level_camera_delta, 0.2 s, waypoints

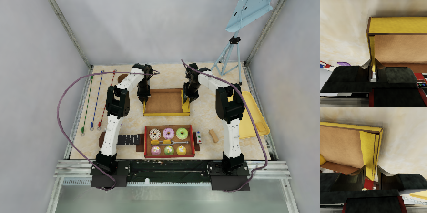R 129 917 562, -23 97 11, 97 23 2, 35. L -140 931 559, -2 99 -11, 100 2 -1, 9. Camera 960, -4 87 50, 100 4 0

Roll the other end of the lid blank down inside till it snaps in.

R504517498497503481487 L501502500500500500491
